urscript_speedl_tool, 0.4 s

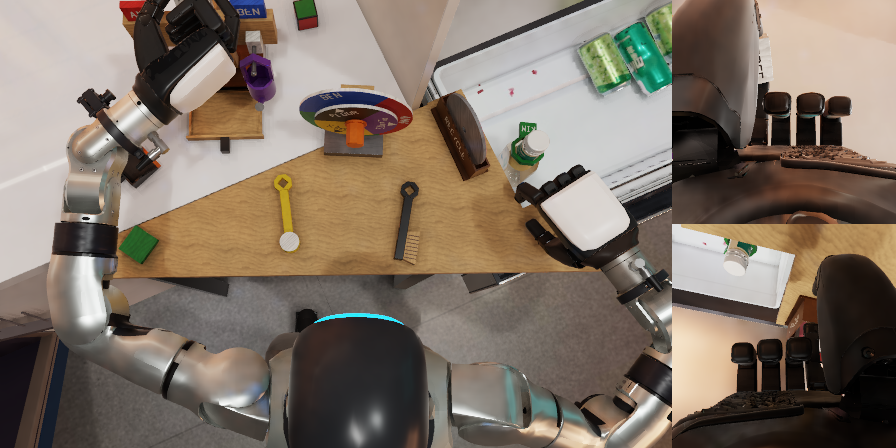R 283 800 165, -57 81 16, -48 -49 73, 33, tips -65 76 186, -70 127 192, -56 85 122, -74 95 116, -93 101 109. L -176 612 395, 1 13 99, -100 2 1, 43, tips -25 -64 198, -26 -128 204, -29 -83 134, -49 -87 131, -70 -93 128. Camera 878, 0 98 18, 100 0 0

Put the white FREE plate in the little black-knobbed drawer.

speedl(in_tool([0.000, 0.000, 0.000, 0.00, 0.00, 0.00]), a=5) # right
rq_move(162) # right
set_thumb([0.000, 0.000, 0.000]) # right
set_index([0.000, 0.000, 0.000]) # right
set_middle([0.000, 0.000, 0.000]) # right
set_ring([0.000, 0.000, 0.000]) # right
set_little([0.000, 0.000, 0.000]) # right
speedl(in_tool([0.016, -0.025, -0.043, 0.16, 0.47, 0.05]), a=5) # left
rq_move(181) # left
set_thumb([0.000, 0.000, 0.000]) # left
set_index([0.000, 0.000, 0.000]) # left
set_middle([0.000, 0.000, 0.000]) # left
set_ring([0.000, 0.000, 0.000]) # left
set_little([0.000, 0.000, 0.000]) # left
